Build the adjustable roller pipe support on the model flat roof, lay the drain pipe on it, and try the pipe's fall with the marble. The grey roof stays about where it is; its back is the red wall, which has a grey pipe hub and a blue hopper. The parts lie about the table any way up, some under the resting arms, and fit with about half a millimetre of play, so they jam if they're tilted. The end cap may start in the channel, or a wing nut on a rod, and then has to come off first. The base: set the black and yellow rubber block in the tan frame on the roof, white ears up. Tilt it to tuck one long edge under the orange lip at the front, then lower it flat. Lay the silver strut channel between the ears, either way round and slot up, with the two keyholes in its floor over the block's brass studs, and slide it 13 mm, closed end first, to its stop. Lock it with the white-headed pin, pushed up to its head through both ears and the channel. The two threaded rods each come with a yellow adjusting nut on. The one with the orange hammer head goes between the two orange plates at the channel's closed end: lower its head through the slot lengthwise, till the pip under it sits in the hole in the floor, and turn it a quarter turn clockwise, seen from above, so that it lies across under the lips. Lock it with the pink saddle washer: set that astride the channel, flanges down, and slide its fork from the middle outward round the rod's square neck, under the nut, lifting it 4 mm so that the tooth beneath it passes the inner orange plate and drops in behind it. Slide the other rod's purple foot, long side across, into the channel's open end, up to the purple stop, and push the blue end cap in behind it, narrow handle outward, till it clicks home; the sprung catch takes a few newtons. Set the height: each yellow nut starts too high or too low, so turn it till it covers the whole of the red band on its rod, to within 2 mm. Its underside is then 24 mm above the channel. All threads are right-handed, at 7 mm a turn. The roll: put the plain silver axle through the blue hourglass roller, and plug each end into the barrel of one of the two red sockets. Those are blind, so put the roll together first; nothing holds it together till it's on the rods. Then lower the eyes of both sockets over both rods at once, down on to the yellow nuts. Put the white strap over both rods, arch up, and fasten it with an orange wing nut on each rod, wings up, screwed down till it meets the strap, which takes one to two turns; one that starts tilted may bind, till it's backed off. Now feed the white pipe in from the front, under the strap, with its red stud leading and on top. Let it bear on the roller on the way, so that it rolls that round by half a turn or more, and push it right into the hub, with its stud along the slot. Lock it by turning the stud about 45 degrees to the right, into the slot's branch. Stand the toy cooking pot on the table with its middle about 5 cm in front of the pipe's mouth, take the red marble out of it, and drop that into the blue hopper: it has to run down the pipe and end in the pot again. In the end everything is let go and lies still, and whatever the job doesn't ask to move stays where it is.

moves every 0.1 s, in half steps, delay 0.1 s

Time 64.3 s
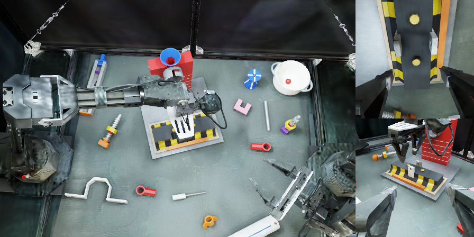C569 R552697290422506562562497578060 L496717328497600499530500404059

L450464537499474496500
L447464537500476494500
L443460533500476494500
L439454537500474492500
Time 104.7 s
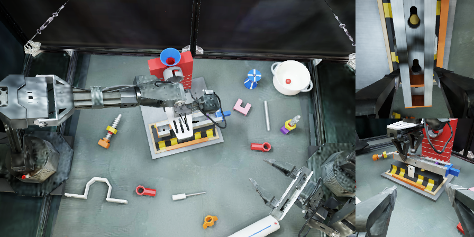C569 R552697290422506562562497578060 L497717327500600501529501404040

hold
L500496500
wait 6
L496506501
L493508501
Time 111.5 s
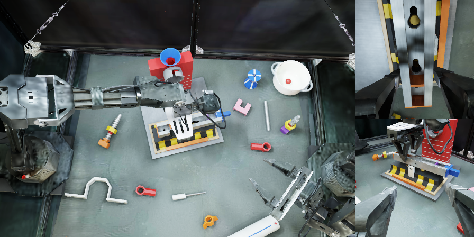C569 R552697290422506562562497578060 L497718327500600501528501404040

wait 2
L503494500499500499490
L503488500
L503488500
L500490500
L497494500
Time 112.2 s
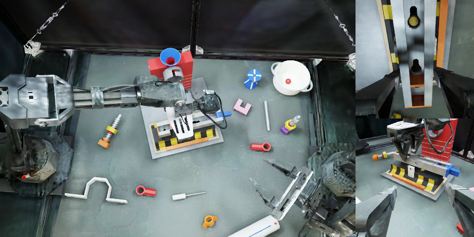C569 R552697290422506562562497578060 L497717327500600500528500404040

L499494501
L499494501
L500494500
L499494501
L499494499
L499494501
L499496501
L499494501
L499496501
L500496500
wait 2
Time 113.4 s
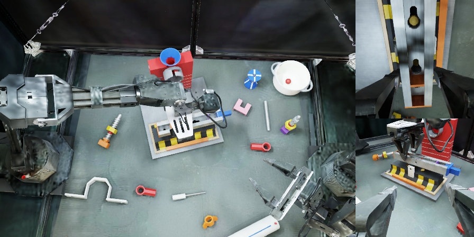C569 R552697290422506562562497578060 L497717327501600500528500404040

hold
L496504498
L493508501500498503490
L494510503
L494514503
L500510503
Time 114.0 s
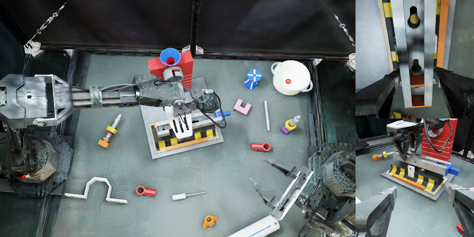C569 R552697290422506562562497578060 L496717327500600500528500404040

L504506502500500500490
L503508500
L502510496
L503510497
L500510500
L500508500
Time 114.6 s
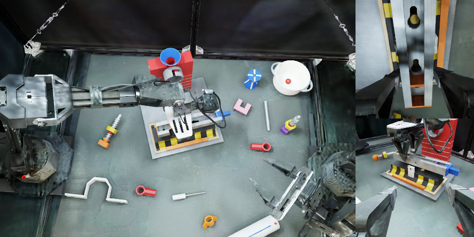C569 R552697290422506562562497578060 L496717327501600500528500404040

L503508500
L501508501
L501508499
L501508499
L501508499
L501506499
L501506501
L501506499
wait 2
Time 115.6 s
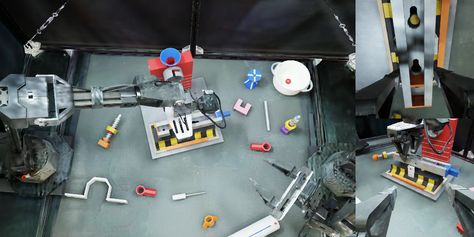C569 R552697290422506562562497578060 L497718327500600500529500404040

hold
L503496500501500499490
L504490499
L503490500
L499494499
L499496499
L499496499
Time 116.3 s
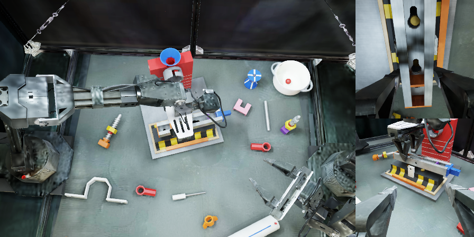C569 R552697290422506562562497578060 L497717327500600500529500404040

L499494499
L499496499
L499496499
L499496499
L499496499
L497498497
L499496499
L499496499
L500496500
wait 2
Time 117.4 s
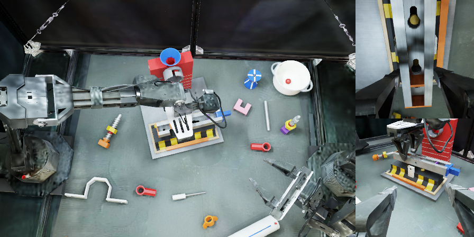C569 R552697290422506562562497578060 L497717327500600501528500404040

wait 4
L497506500499500501490
L494512497498500504490
L493514495
L494512497
L497512497
L503508497
L507506499500502500490
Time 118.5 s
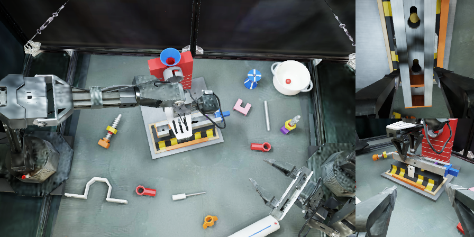C569 R552697290422506562562497578060 L496718327500600500528500404040

L506506497
L504508496
L503510497
L500508500
L501508499
L501508499
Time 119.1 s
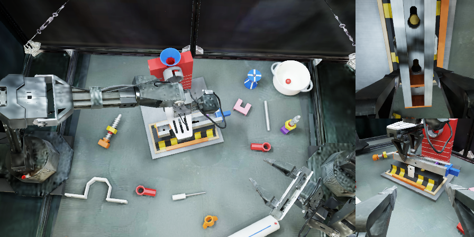C569 R552697290422506562562497578060 L497718327501600501528500404040

L501508499
L500508500
L501508499
L501508499
L501508499
L501506499
L501504499
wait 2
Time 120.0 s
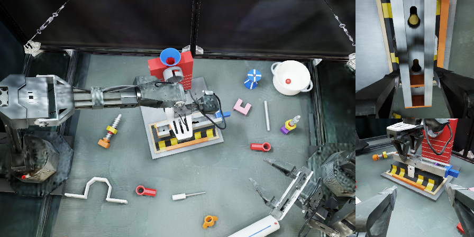C569 R552697290422506562562497578060 L496718327500600500528500404040

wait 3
L500504500
L501508499
L499514499
L497516497
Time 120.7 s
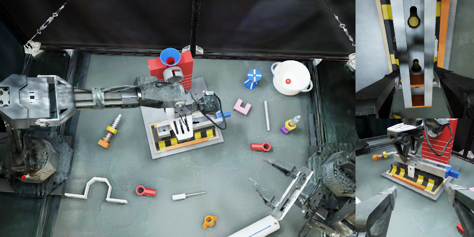C569 R552697290422506562562497578060 L497719327500600500528500404040

L496512498
L493510498
L492508497
L492508497
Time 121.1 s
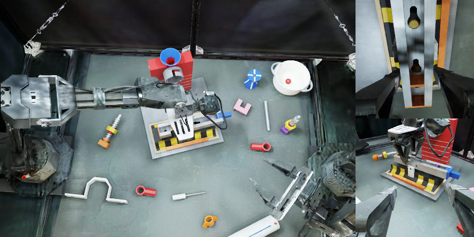C569 R552697290422506562562497578060 L498720327501600501528500404040

L490508495
L492508497
L496504498
L496504501
L497500500
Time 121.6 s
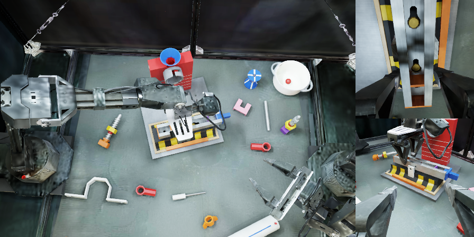C569 R552697290422506562562497578060 L497721327500600500528500404040

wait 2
L499502499
L499504499
L499504501
L499504501
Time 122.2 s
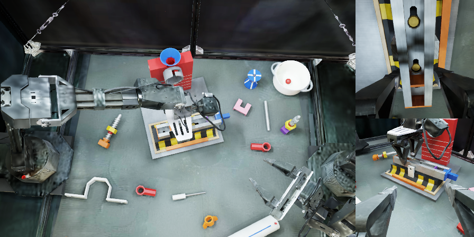C569 R552697290422506562562497578060 L496721327500600500528500404040

L504500502
L508498500500498497490
L506498500
L503498497
hold
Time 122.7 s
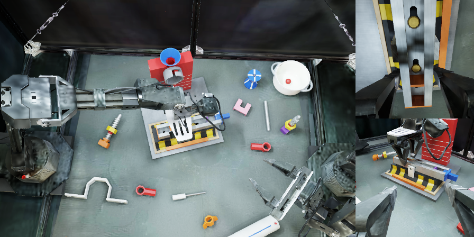C569 R552697290422506562562497578060 L496722327500600500528500404040

L499500499
L499500499
L500500500500500500490
hold
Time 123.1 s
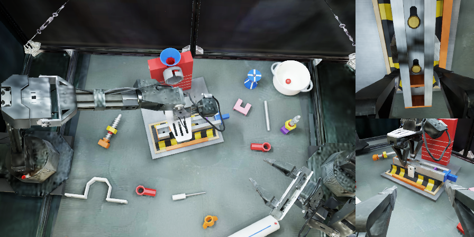C569 R552697290422506562562497578060 L496722327500600501528500404040

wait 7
L499500499
L496504498499500501490
L496506498
L496510498
L496512498
L494514500
L494508500
L493500498500500500490
L494496497
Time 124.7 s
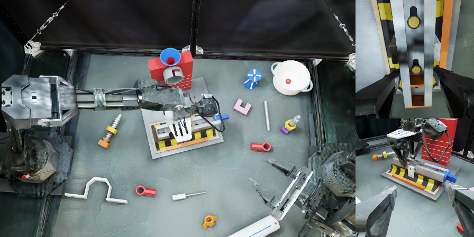C569 R552697290422506562562497578060 L496723326500600500528500404040

L489496497
L483496496
L485496495
L485496495
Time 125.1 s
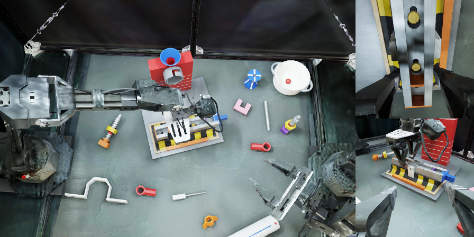C569 R552697290422506562562497578060 L495723326500600500528500404040

L485494495
L489498497
L494502500
L497502500
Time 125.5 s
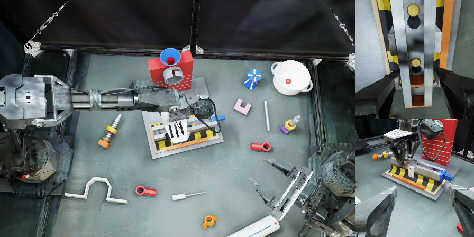C569 R552697290422506562562497578060 L493723326500600500528500404040

hold
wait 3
L497502500
L497502500
hold
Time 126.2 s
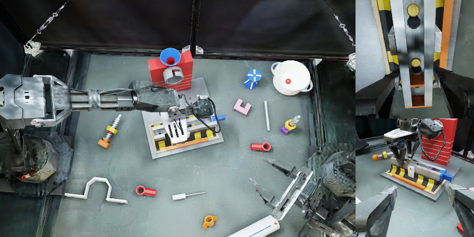C569 R552697290422506562562497578060 L493723326501600501528500404040

hold
L497502500499500501514
L497502500499500501513
L497502500499498501511
hold
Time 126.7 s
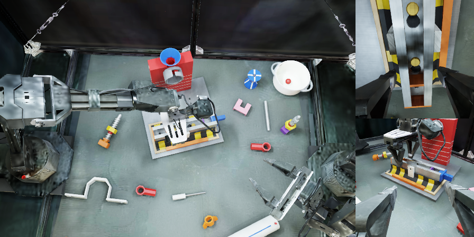C569 R552697290422506562562497578060 L493723325500600500528500404051

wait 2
L503454497501500499500
L507404496
L515400487502502496500
L518424473502504493500
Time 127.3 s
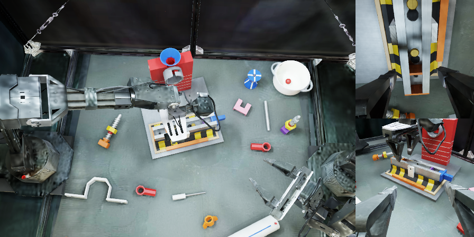C569 R552697290422506562562497578060 L493714325499600500528500404051

L520466447500504497496
L522490429499504501500
L520500433
L516514431498504504494
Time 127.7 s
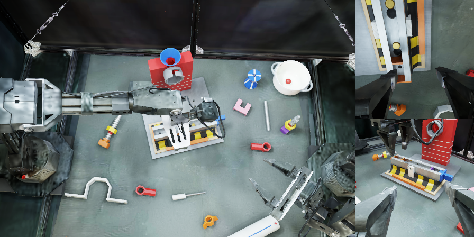C569 R552697290422506562562497578060 L495711315498600499526500403048

L515520430500502506494
L515520430
L515520424498504504494
L517520423498504504495
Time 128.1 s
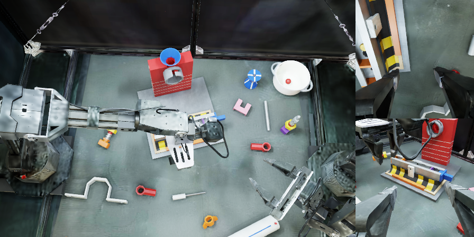C569 R552697290422506562562497578060 L496714305495600499525500403042

L517522417
L514514444
L511514444499504501500
L514512444
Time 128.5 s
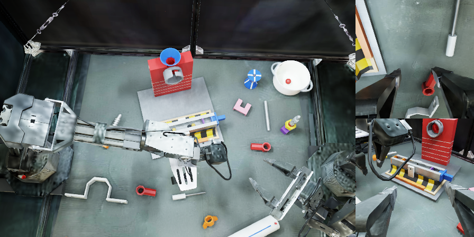C569 R552697290422506562562497578060 L498717292493600498523500403038

L516514443500502500500
L514512444
L511510455
L509508468499502501500
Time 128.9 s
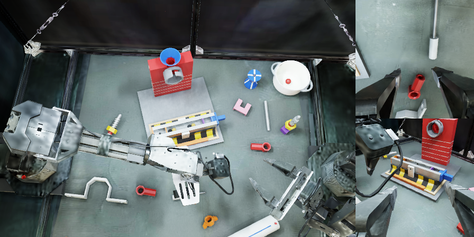C569 R552697290422506562562497578060 L499719283492600498522500402038

L510504475
L508504476
L505506476
L507504478
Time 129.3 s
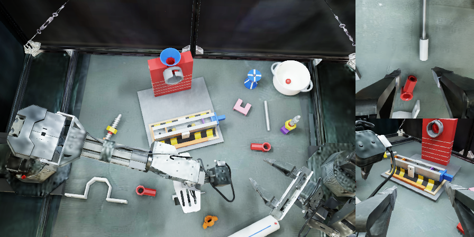C569 R552697290422506562562497578060 L500721279491600498521500402038

L505506479
L508504479
L508502482500500500500
L508502488
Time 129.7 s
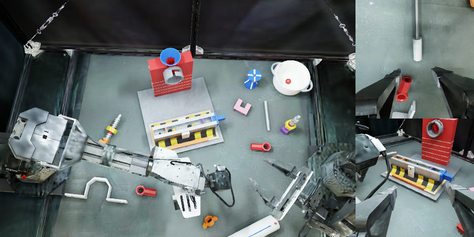C569 R552697290422506562562497578060 L500721276491600498521500402038

L505500493
L506498495
L506498495
L504500496
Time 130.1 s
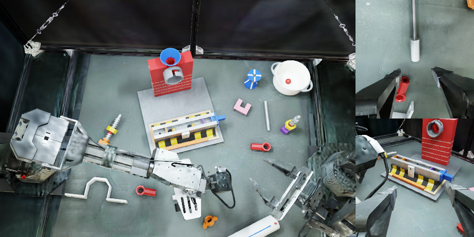C569 R552697290422506562562497578060 L500721276491600498521500402038

hold
hold
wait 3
L500512500500500494500
L497526500501502489500
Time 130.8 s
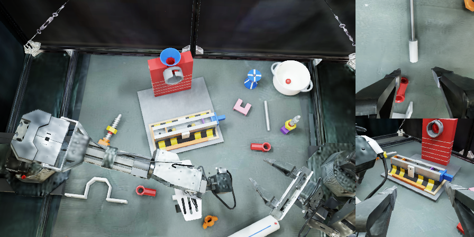C569 R552697290422506562562497578060 L501722275492600497521499402038

L491538502502502493500
L487534504
L488528505
L487528506503500500500
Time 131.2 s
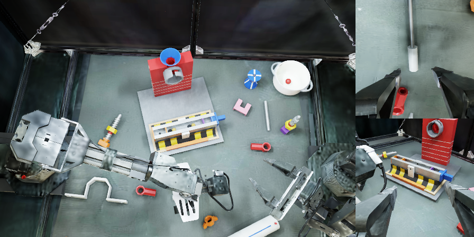C569 R552697290422506562562497578060 L500728275495600498521499402038

L488518505
L491518505
L493520504
L494524503
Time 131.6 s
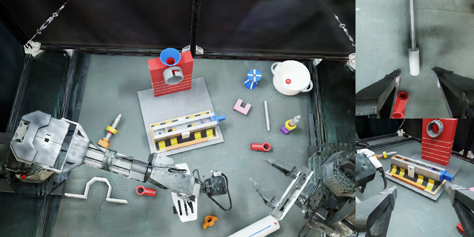C569 R552697290422506562562497578060 L500731275496600499521499402038

L494524503
L496520504500502500500
L494524503
L494518503
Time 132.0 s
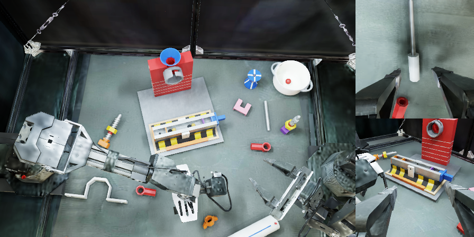C569 R552697290422506562562497578060 L500734275497600498521499402038

L493512504
L493508504
L493508504
L493506504
L493504504
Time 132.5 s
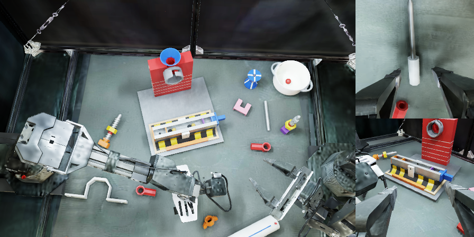C569 R552697290422506562562497578060 L500735275496600498520499402038

L494504503
hold
hold
hold
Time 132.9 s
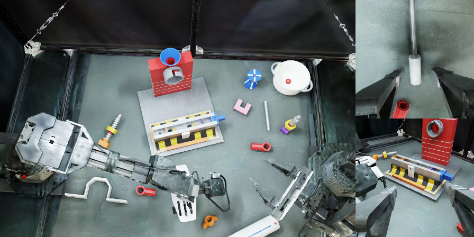C569 R552697290422506562562497578060 L499736275496600499520499402038

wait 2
L503498500501498499461
L503498500501498499461
L501498499500500500476
L501498499500500500487
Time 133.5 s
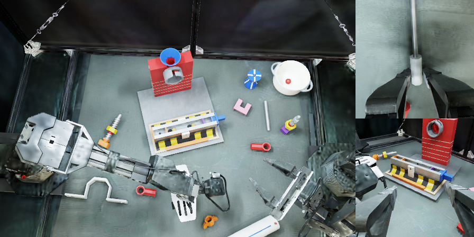C569 R552697290422506562562497578060 L499736276496600499520500402013

L500498500500500500487
L501498499500500500487
hold
L503496500
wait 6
L511470506500492497490
L521440511499484493490
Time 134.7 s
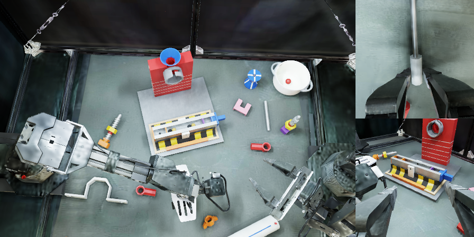C569 R552697290422506562562497578060 L500735276496600499521500402013

L518442514499474493490
L518454516500466494490
L510478518500462500490
L505492517501460501490
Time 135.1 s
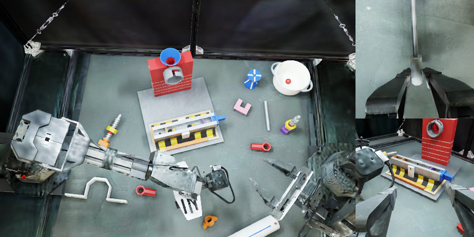C569 R552697290422506562562497578060 L502728277497600499538500408013

L506494519501458501490
L513490520501456499490
L516488523501456499490
L516490523501456499490
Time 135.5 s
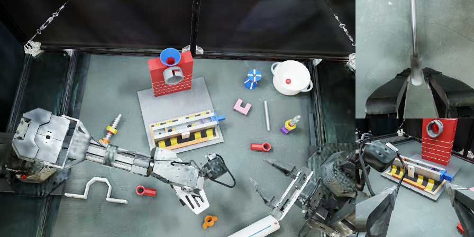C569 R552697290422506562562497578060 L503727278497600499558500419013

L514490525500456500490
L514492525501454501490
L514492525501454501490
L513494523501456501490
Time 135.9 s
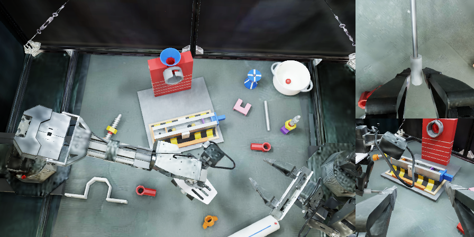C569 R552697290422506562562497578060 L506725281498600498581500441013

L514494525503456500490
L513494523503454500490
L514494525503454500490
L513496526501456501490
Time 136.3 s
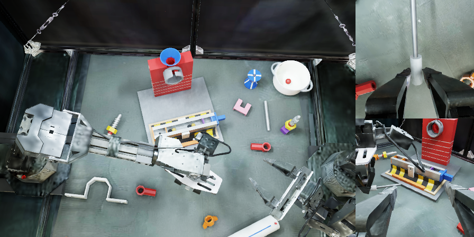C569 R552697290422506562562497578060 L508723283500600499594500466013

L513496526500456500490
L513496526500456500490
L512494525501454501490
L513494523501454501490
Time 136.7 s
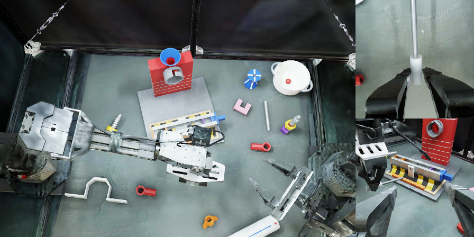C569 R552697290422506562562497578060 L511721286501600499600499494013

L514492525501456499490
L520490531501456499490
L512498537501464499490
L504506540500476500490
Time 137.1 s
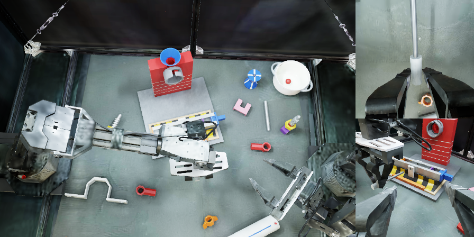C569 R552697290422506562562497578060 L514719289502600499598498520013

L498510537500482500490
L496510531501486501490
L490514522501492501490
L489516518
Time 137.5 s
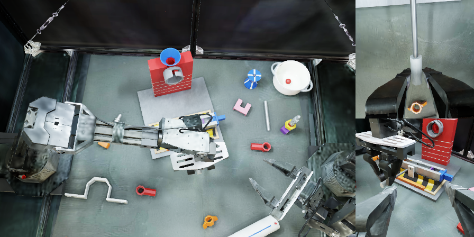C569 R552697290422506562562497578060 L514720294503600500596498527013

L486516518501500504490
L486514518
L486512518
L488510514
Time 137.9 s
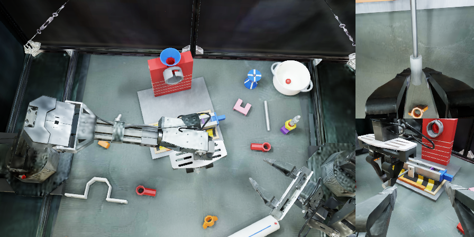C569 R552697290422506562562497578060 L513722295502600500596498527013

L491506511
L493504507
L493504507
L495502507
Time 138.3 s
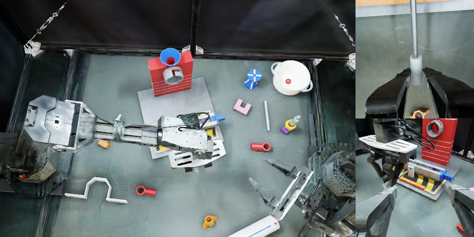C569 R552697290422506562562497578060 L512723296501600500596499527013

L497502506
hold
hold
L501496499
